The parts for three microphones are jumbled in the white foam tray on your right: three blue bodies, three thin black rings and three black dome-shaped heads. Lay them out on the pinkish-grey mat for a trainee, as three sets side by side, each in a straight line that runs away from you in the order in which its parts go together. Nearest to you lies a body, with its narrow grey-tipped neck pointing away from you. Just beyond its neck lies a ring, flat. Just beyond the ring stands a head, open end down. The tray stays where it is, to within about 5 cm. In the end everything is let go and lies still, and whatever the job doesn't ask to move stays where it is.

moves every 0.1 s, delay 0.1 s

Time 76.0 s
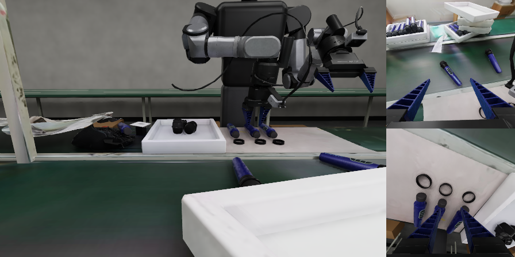C515 R557549439497599513406501467052e505471453 L617512399488560421401499515104e630506505

R463493504510514509500e489486494
R463493503509514510500e489484493
R462493501508513511500
R463493504509512511500
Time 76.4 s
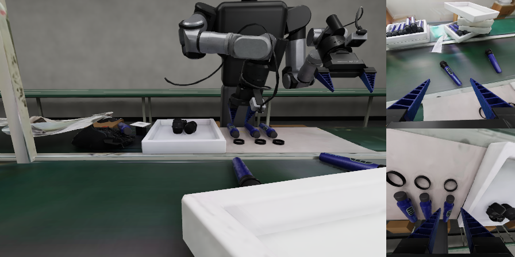C515 R543547442488595529401492485052e501467452 L617512399488560421401499515104e630506505

R462494504508513512500
R463494504508513512500e496488495
R463494505508513512500e498487494
R461495502507512514500
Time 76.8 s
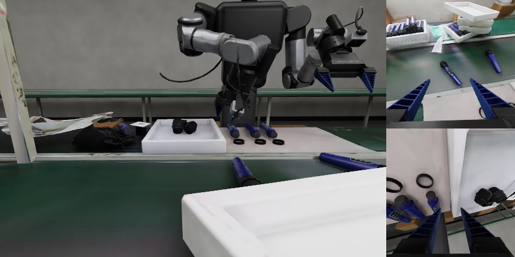C515 R528544444480588544403477501052e499464451 L617512399488560421401499515104e630506505

R462495505507511514500
R479497503504507508500
R482498503504506507500
R479498504505506509500e507493496
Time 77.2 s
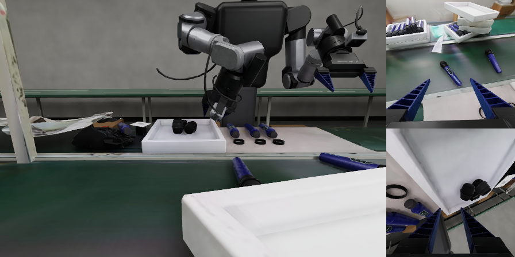C515 R516543445473580553408462511052e500463450 L617512399488560421401499515104e630506505

R478498504504506509500e507492496
R484498499501504506500
R489500501502503505500
R489501503503503505500
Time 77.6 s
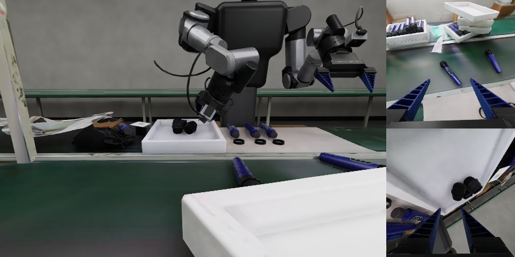C515 R509543447469575559413452515052e502462449 L617512399488560421401499515104e630506505

R490502503502503505500
R491501503502503504500e507498499
R493501503502502503500e508497498
R491500499500501504500
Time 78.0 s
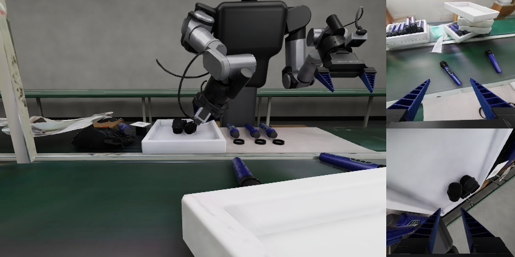C515 R506544448468571563417447517052e505463450 L617512399488560421401499515104e630506505

R493501500500502503500
R495501501501502503500
R495501502502502503500
R497500501
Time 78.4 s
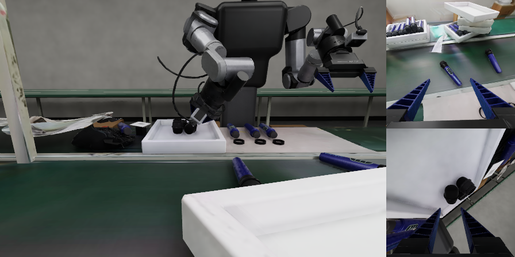C515 R503544448467569564419444518052e507463450 L617512399488560421401499515104e630506505

Re499497499
Re497496498
hold
hold
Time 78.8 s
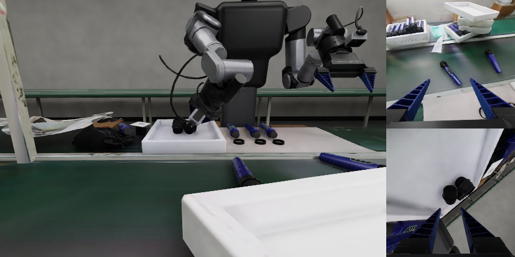C515 R502544449466568565420443518052e509464450 L617512399488560421401499515104e630506505

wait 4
R497508509495498501500
R495514516492496502500
R493513520493494501500e461484499
R495511516497496500500
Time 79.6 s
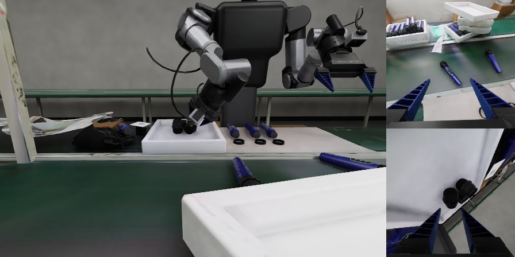C515 R501548452463572559421442521052e500461449 L617512399488560421401499515104e630506505

R494509509
R494508507
R494507506
R494506505
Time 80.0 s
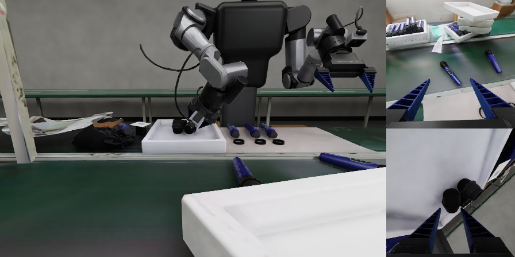C515 R500551455462573557420443520052e496460450 L617512399488560421401499515104e630506505

R495505505
R495504505
R496504504
R495505504
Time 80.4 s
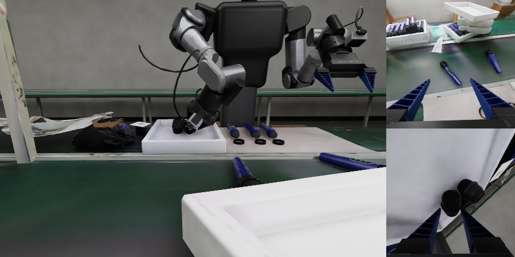C515 R499553457462573557420443520052e494461450 L617512399488560421401499515104e630506505

R496504503
R497501502
R498500501
R498500501
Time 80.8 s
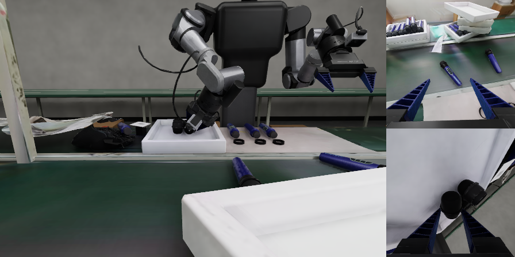C515 R498554458462573557420443520052e494461451 L617512399488560421401499515104e630506505

hold
R498500500
R498500500
R498500500
R498500500
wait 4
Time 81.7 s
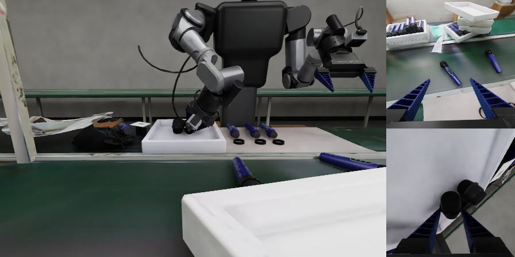C515 R498554458462573557421443520052e494461451 L617512399488560421401499515104e630506505

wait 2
R500500500500500500460
R500500500500499500460
R500500500500500500463
R500500500500500500464
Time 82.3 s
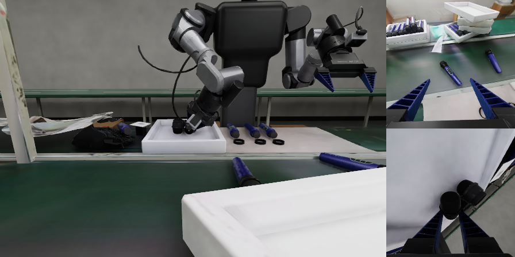C515 R497554458462573557421443520038e494461451 L617512399488560421401499515104e630506505

R500500500500500500464
hold
R501494499499500499490
R502487499498499499490
R512483492492497495490
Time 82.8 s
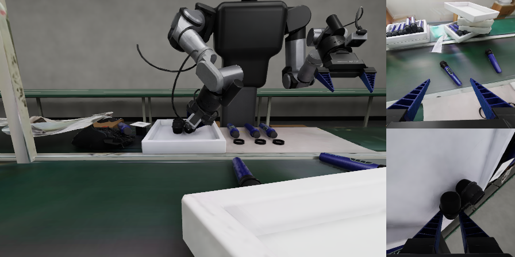C515 R497554458462573557421443520038e493461451 L617512399488560421401499515104e630506505

R520484488487494491490
R524487486485492490490
R526490487485492490490
R527493486485493491490e487487503
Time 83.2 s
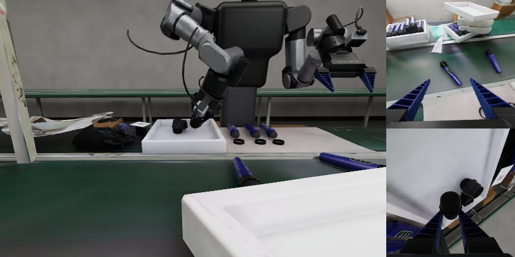C515 R504548454467586539414456524038e485449450 L617512399488560421401499515104e630506505

R526494485485493492490e489492503
R528496487485492491490
R527496487484492492490
R527496486484492493490
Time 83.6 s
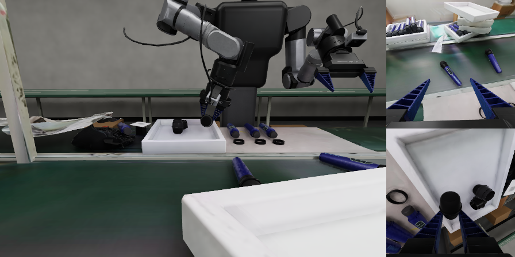C515 R515546447474596514407471523038e481445451 L617512399488560421401499515104e630506505

R527497486485492493490
R526497486485492494490
R525498487484492494490
R527499488484492495490
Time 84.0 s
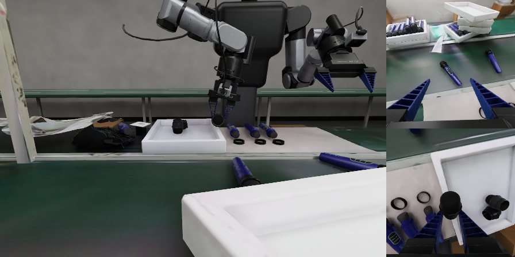C515 R524545441482598492403484520038e481443451 L617512399488560421401499515104e630506505

R527500489485492495490
R526500488484491496490e508516499
R524501489484492497490e509521500
R527502491485493496490
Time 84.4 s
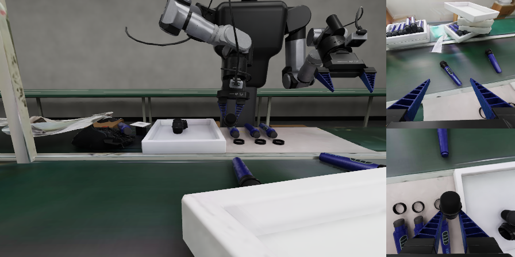C515 R536545433492593463401496510038e484447450 L617512399488560421401499515104e630506505

R526502489484493497490
R525503490484493498490
R525504490484493498490e514530505
R523505489484494498490e513534508
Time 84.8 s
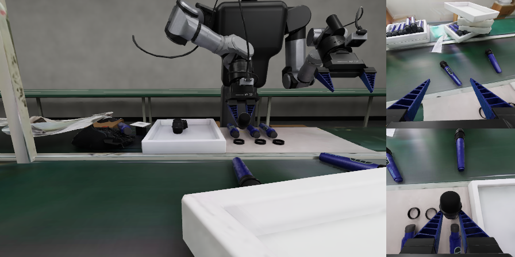C515 R547545427501581441400502500038e491456450 L617512399488560421401499515104e630506505

R523506490484495498490
R523507489483495499490
R523508488483495500490e516534515
R521511488483495500490e512539521
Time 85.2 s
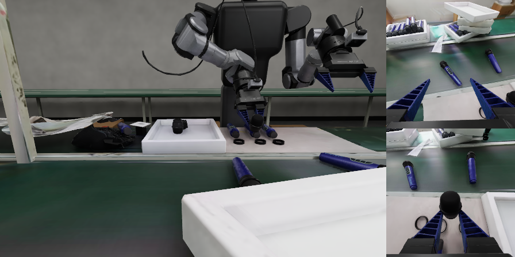C515 R557546422510563423400504491038e498468453 L617512399488560421401499515104e630506505

R519515490483496499490
R510511495490498501490
R504514498492498501490e502524520
R504515496489498500490e500529527
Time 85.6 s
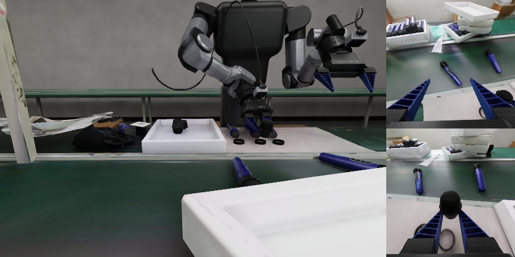C515 R564550418515545412401503485038e503480460 L617512399488560421401499515104e630506505

R502520501491499500490
R502510500494499500490
R501509500497499501490e497514516
R502509500498499500490e495515519
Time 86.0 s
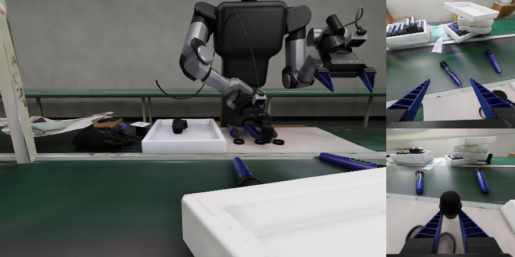C515 R565555417517535408402501482038e504488468 L617512399488560421401499515104e630506505

R497511501498501500490
R498507499
R502506501499499500490
R502506500498499500490e496512518
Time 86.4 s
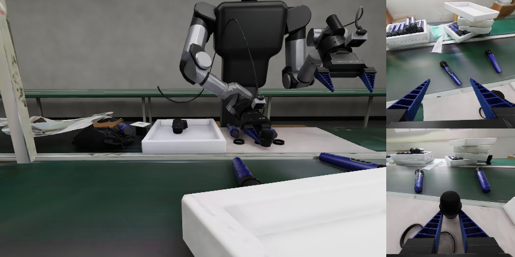C515 R565558417517532407402500483038e503492473 L617512399488560421401499515104e630506505

R501507501e495514522
R496509500499502500490
R498503499
hold
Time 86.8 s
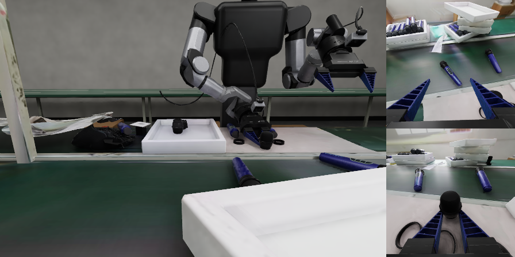C515 R565561417517530406402500482038e502496478 L617512399488560421401499515104e630506505

R502500501
R502500501
R502500501
R502500500
R502500500
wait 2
R502499501501499500515
R501499500500499500515
R498493502500499499513
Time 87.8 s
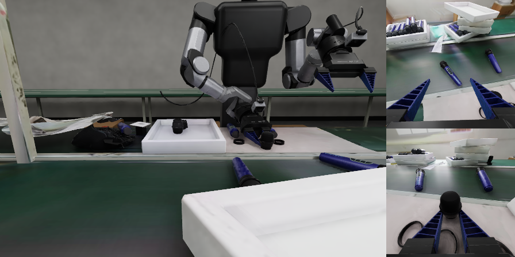C515 R566561418518530406402500482044e501496479 L617512399488560421401499515104e630506505

R497488504501498498500e482501506
R496478508503496492500e465495504
R492473511507496486500
R488471512509496484500
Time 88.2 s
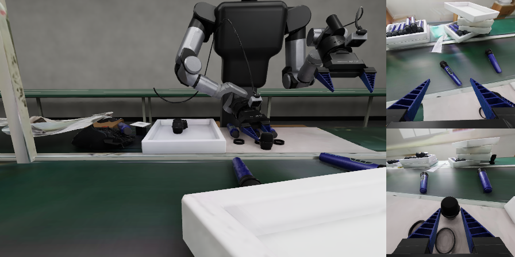C515 R564555420524531408403509478051e492494479 L617512399488560421401499515104e630506505

R485472511509497483500
R479477513510499484500
R477480513510501484500e456478513
R475484514511502484500e459478517
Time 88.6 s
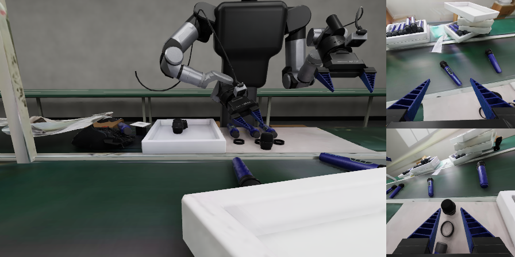C515 R557545426535537414409534478051e474485479 L617512399488560421401499515104e630506505

R472487515511503485500
R471489515511504486500
R472491516512505486500
R471493516512506487500
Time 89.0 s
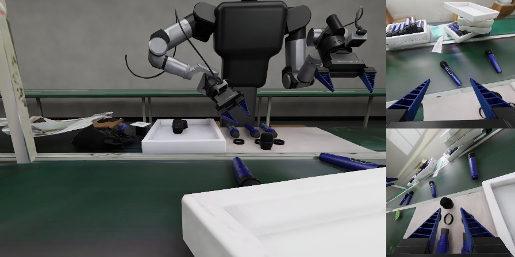C515 R546540432540543419418557490051e459474486 L617512399488560421401499515104e630506505

R471494515511507488500
R471496516511508488500
R471496517512509488500e480474525
R470497517512509489500
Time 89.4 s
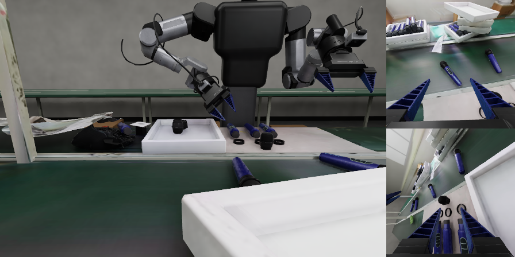C515 R534538439540549423431572510051e449463494 L617512399488560421401499515104e630506505

R470497516511510490500
R470499517511511490500
R472499518511511490500
R471500518511511491500
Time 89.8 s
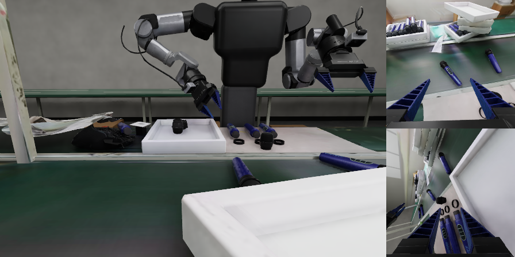C515 R522538446537556426447578532051e443452502 L617512399488560421401499515104e630506505

R471499518511511492500
R471500519511512492500
R472501519511513492500
R472502519511513493500
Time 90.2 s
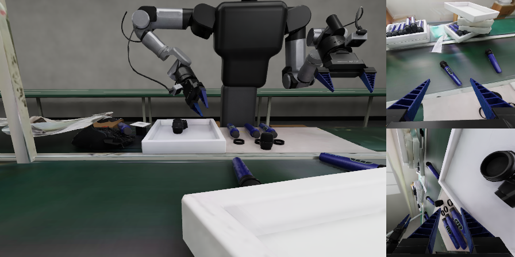C515 R510538454532563430465577553051e441441507 L617512399488560421401499515104e630506505

R472501519510513493500
R472502521510514493500
R472504522510514494500
R483503513506508497500
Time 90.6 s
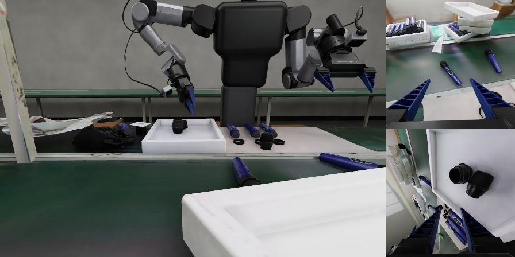C515 R499539462526570434487570570051e440433510 L617512399488560421401499515104e630506505

R486503512505507498500
R485503514506509497500
R483503514506509497500
R489501508503505498500
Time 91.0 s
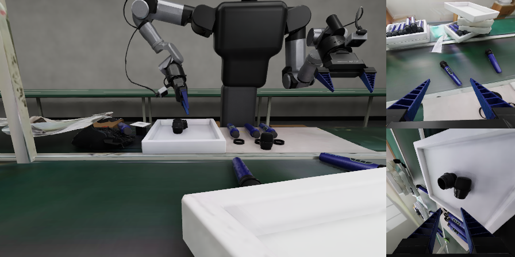C515 R493540467521575437500564577051e440429512 L617512399488560421401499515104e630506505

R491503507502504499500
R492504508503505499500
R493504508503505499500
R494503506502504499500
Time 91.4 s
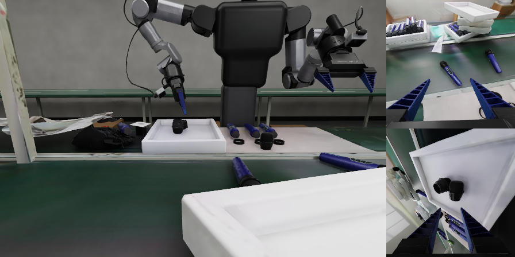C515 R490541470519577439506561579051e441428512 L617512399488560421401499515104e630506505

R494503505502504499500
R495503504502503499500
R495503505502503500500
R495503505502503500500
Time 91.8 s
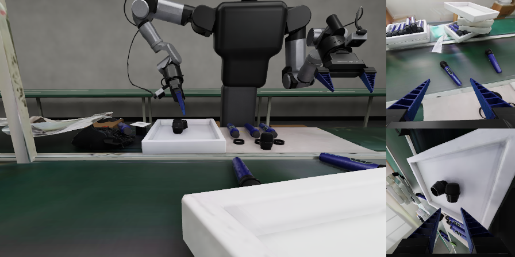C515 R488542472518578440511559580051e441428512 L617512399488560421401499515104e630506505

R497502504501503499500
R498501502
hold
hold
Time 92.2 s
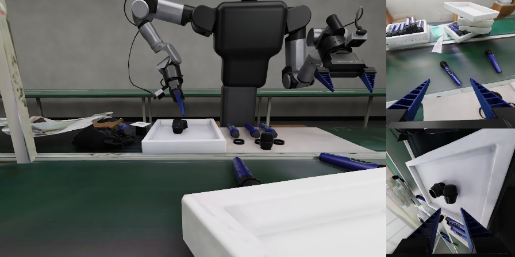C515 R487543473517579441514558580051e440428513 L617512399488560421401499515104e630506505

hold
R501506495500497498500
R501506495500497498500
R499502496
hold
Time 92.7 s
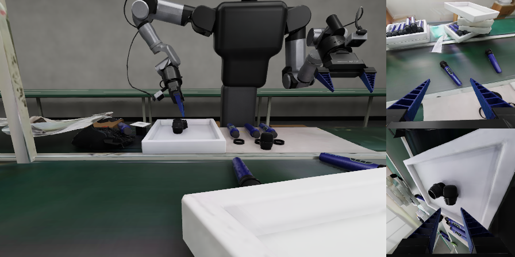C515 R487544472519579441513557581051e440429512 L617512399488560421401499515104e630506505

hold
hold
hold
R502508493500500501500
R503515488500501502500
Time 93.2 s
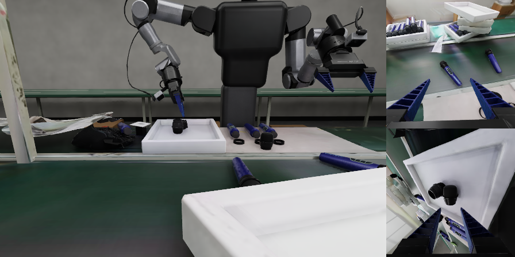C515 R487545472519579441513557581051e440430513 L617512399488560421401499515104e630506505

R504513485
R503510488
R502509490
R501508492
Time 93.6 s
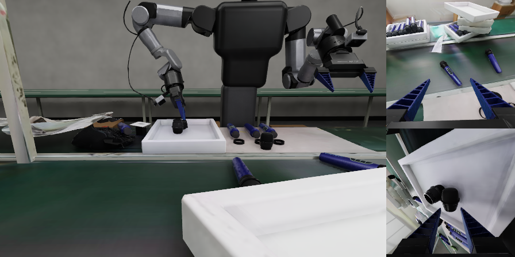C515 R489550468517579441513557581051e440436512 L617512399488560421401499515104e630506505

R501506494
R501505495
R501504495e500507505
R500504494e500506506
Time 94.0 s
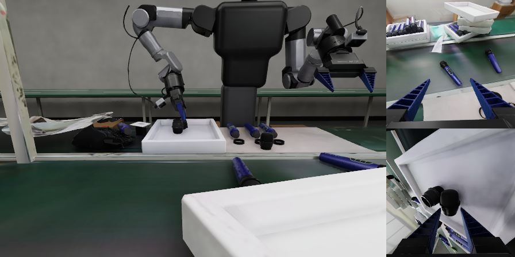C515 R489553466517579441513557581051e440439512 L617512399488560421401499515104e630506505

R500505496
R500504497
R500502499
hold
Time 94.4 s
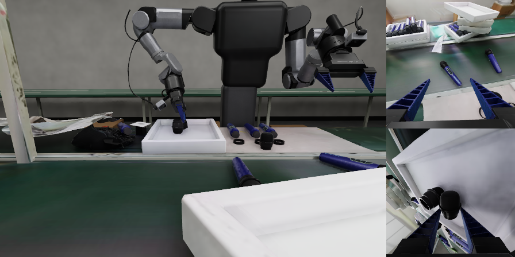C515 R489555464517579441513557581051e440441513 L617512399488560421401499515104e630506505

hold
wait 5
R500500499500500500460
R500500499500500500460
R500500500500500500463
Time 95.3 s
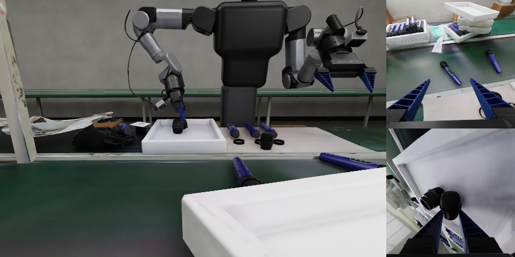C515 R489555464517579441513558581037e440441513 L617512399488560421401499515104e630506505

R500500500500500500464
R500500500500500500464
R500493500
R500486500
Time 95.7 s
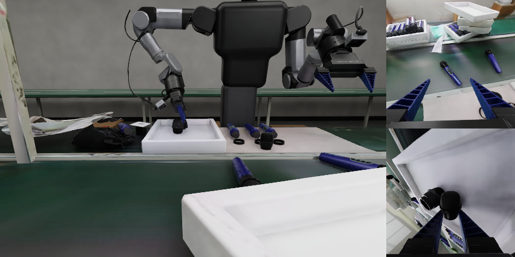C515 R489554464517579441513557581038e440440513 L617512399488560421401499515104e630506505

R500476498499499500490
R501471497499498499490
R503469494495492500490
R505470492492486501490
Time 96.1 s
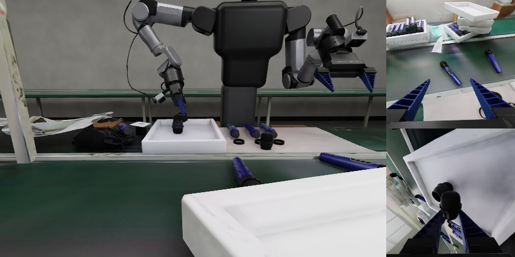C515 R490545463520577440510559580038e440432512 L617512399488560421401499515104e630506505

R506474490491485503490
R507476487490485505490
R513479482489486507490
R515483479488488508490
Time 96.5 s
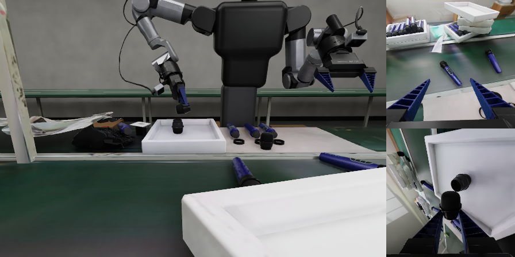C515 R493534458529570435490570571038e441425511 L617512399488560421401499515104e630506505

R519488477488489508490
R520493477488490509490
R522496477488491510490
R522498477489491511490
